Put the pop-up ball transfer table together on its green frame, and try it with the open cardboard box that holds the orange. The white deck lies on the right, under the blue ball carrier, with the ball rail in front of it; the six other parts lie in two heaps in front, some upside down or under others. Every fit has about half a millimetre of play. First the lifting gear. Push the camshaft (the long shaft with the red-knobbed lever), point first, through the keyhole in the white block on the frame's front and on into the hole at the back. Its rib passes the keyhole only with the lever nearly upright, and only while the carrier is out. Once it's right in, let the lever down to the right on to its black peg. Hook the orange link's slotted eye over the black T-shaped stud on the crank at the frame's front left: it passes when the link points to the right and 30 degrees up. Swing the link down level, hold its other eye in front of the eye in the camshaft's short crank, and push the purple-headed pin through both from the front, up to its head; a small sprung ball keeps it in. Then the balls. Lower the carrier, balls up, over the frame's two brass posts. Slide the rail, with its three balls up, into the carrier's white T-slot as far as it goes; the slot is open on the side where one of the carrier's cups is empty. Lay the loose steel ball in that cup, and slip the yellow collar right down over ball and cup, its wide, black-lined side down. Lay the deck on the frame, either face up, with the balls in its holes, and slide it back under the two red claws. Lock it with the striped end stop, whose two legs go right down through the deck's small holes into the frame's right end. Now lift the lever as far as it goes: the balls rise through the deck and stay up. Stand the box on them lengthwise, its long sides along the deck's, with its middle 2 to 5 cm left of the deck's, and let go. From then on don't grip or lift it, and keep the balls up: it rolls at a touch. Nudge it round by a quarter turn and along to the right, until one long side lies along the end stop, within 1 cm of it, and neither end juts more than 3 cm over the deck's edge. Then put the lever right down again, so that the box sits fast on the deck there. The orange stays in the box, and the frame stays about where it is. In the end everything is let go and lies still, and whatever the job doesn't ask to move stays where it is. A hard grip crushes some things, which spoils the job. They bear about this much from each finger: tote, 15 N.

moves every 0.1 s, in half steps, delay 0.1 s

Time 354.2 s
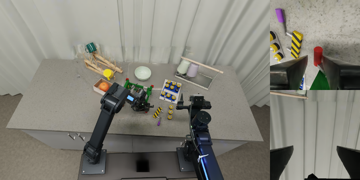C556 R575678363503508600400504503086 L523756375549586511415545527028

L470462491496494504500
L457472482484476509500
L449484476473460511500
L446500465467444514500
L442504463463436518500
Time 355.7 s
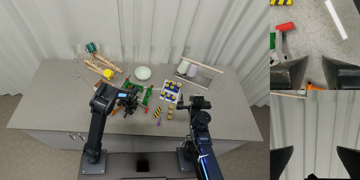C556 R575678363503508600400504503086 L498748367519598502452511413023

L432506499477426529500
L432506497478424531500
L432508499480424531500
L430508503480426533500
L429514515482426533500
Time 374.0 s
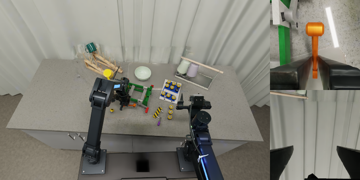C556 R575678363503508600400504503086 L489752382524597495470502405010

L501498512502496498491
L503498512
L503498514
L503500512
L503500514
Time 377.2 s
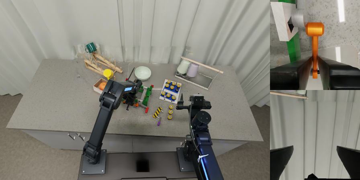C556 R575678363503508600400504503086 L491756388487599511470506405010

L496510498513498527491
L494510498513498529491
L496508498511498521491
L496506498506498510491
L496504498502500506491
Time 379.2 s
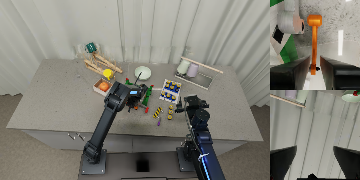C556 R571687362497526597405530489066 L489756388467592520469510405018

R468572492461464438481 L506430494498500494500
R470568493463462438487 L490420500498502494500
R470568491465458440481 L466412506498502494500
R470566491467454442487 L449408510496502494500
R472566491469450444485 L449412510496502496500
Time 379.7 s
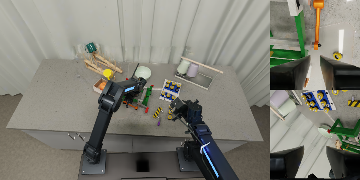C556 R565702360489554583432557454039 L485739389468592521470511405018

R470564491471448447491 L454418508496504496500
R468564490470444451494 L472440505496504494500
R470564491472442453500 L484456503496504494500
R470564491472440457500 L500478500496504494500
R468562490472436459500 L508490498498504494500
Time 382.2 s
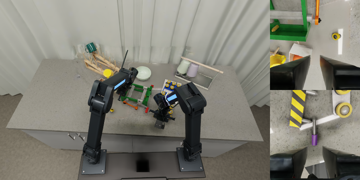C556 R544755354498600493593500463027 L476724391470593520469510405017

R500502494
hold
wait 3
R500508500502500500500
R498516502502498502500
R496528504
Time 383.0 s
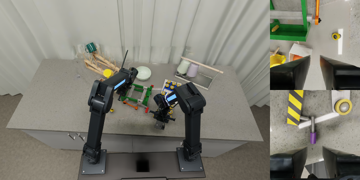C556 R544756353497600492593499463027 L476724391470593520469510405017

R496532506504496502500
R496528506504496502500
R496518506
R498514504
R498514502
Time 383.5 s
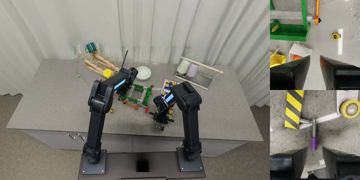C556 R544762353497600493593501464027 L476724391470593520469510405017

R498516502
R498516502
R498510502
R498508502
R498510502
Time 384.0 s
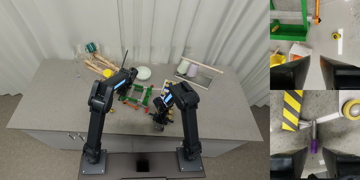C556 R544765353496600493593501464027 L476724391470593520469510405017

R498508500502498500474
R498504502502498500474
R498502502502498500487
R500502502502498500488
R500500502502498500488
hold
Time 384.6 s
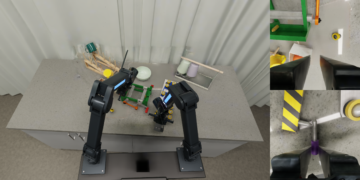C556 R544766353496600493594501465013 L476724391470593520469510405017

hold
hold
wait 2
R500492502
R500484502
R496468498
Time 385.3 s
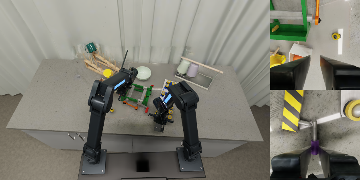C556 R543765353496600494594501465013 L476724391470593520469510405017

R492454496
R469460484504500506490
R445470475508500510490
R451484480508500510490
R445492487507500512490
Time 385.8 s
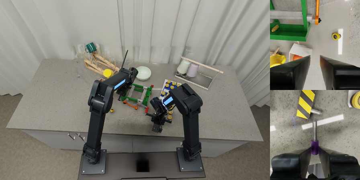C556 R537758350493600497595506468013 L476724391470593520469510405017

R437496487509502514490
R421496482511500519490
R444496491507502514490
R443498511507502514490
R437502525507500514490
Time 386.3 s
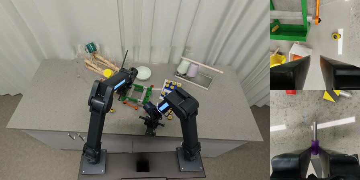C556 R523758347482598504594518471013 L476724391470593520469510405017

R423506528507498518490
R426508536507498518490
R432510543505498518490
R438508543505498516490
R448506534503498514490
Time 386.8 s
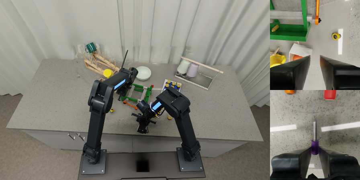C556 R508760355471595508592530475013 L476724391470593520469510405017

R463508528504500510490
R471508527502500508490
R477508525502500506490
R479506521502500506490
R485506517
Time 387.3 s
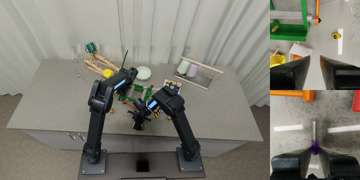C556 R500763360465593510590536477013 L476724391470593520469510405017

R487504517502500504490
R489502513
R495504514
R497506514500500504490
R499508516
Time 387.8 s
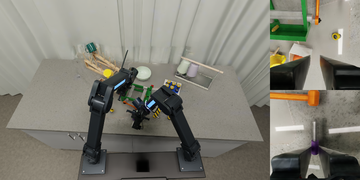C556 R498765363464593510590537477013 L476724391470593520469510405017

R497504512
R496500508
R496498504
R498498504
R498498504
R498498504
R498498504
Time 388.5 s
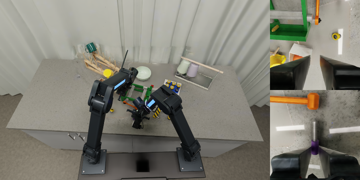C556 R498765364463592510590538477013 L476724391470593520469510405017

hold
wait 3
R502500502
R502500504
R504500508500502500490
R504500508502504500490
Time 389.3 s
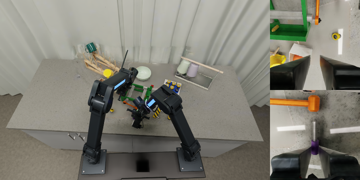C556 R498765365463592511589539477013 L476724391470593520469510405017

R504500506
R504500506
R506500506
R504500506
R506502506
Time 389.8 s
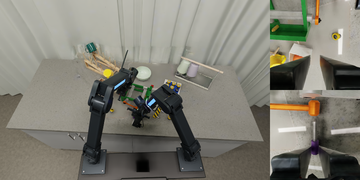C556 R498765367462592512589540476013 L476724391470593520469510405017

R506502506
R506502508
R506500508
R506502508
R506502508
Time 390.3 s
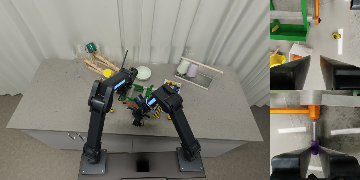C556 R499765369462592512589540476013 L476724391470593520469510405017

R506502510
R507500512
R509500514
R509502514
R509502514
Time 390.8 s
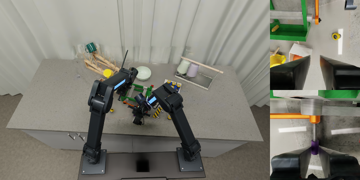C556 R500765372462592511588540476013 L476724391470593520469510405017

R510502510
R506500506
R506498504
R504496500500504498490
R500494498500506498490
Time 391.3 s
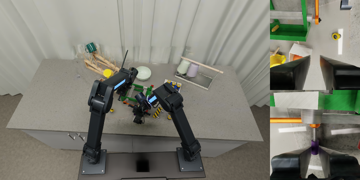C556 R500765373462592511588540476013 L476724391470593520469510405017

R500488496500508498490
R500484494502508498490
R502482496
R502482500
R502484500
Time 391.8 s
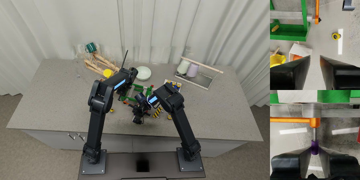C556 R500763372462592512587540472013 L476724391470593520469510405017

R502482500
R502482500
R502482500
R502482500
R502480502
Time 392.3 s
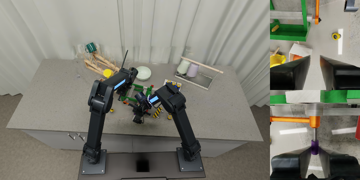C556 R500760371462592512588540472013 L476724391470593520469510405017

R502484502
R502488502
R502488500
R502490500
R502492502
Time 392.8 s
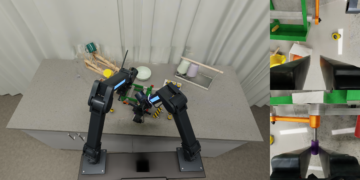C556 R500757371462592513587540472013 L476724391470593520469510405017

R502496502
R502496502
R502496502
R502496502
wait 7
R500500502
R500500504
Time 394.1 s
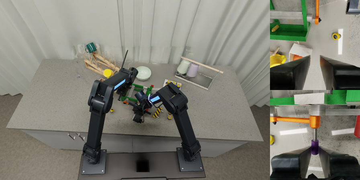C556 R500757372463592513588539472013 L476724391470593520469510405017

R502502506
R502502508
R502502510
R502502510
R504504510
R504504510
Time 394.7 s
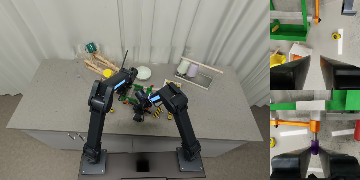C556 R501756374463592514587539471013 L476724391470593520469510405017

R503504512
R503504514
R505502518
R507502520
R507502522
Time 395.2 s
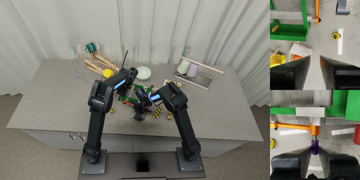C556 R501756375463592512587539471013 L476724391470593520469510405017

R507502522
R505502516
R505502512
R504502510
R504502510
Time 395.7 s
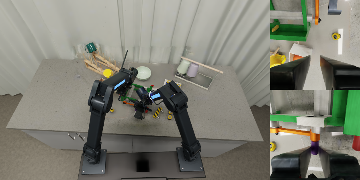C556 R502756377463592513588539472013 L476724391470593520469510405017

R504502508
R504502508
R504502510
R502502508
R502502508
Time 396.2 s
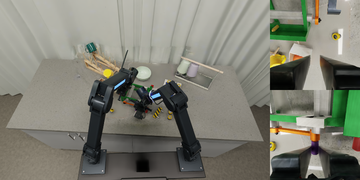C556 R502756377462592512588539472013 L476724391470593520469510405017

R502500508
R502500508
R502500508502500498514 L482486501
R502500508502500498509 L464470500
R506490502502502500506 L432446499
R501484476492496502500 L414432496
R509458470492496504500 L422440494
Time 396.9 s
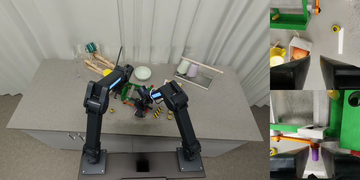C556 R504755381465592516588539472022 L465714392469593521471512405017

R517436471492496504500 L442456493
R533416472492496504508 L474482495496504498500
R543406472490496502508 L492494496
R555406477488500501512 L504502498
R559412481488504503508 L502502498
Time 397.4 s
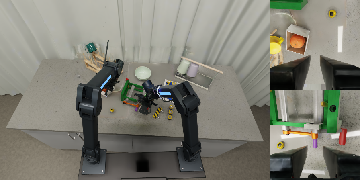C556 R512738380464592517587539471031 L458708391469593521470511405017

R564448501482522505506 L502502498
R565478519478540507500 L502502498
R570512535472558509500
R570530543468568508500
R570536549467572510500
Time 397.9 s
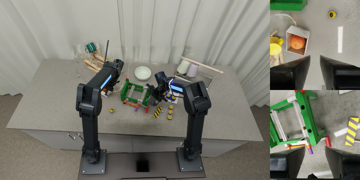C556 R530731389468593518573537443038 L458708391470593520469511405017

R568534549469574513500
R570534551471576513500
R570536551471576513500
R567536553473576513500
R567536553473576513500
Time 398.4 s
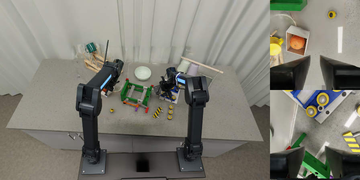C556 R552740407474595520518525405038 L458708391470593520469511405017

R566536551473578513500
R566538551473578515500
R566538551475578515500
R568538551475578515500
R552538543479568513500
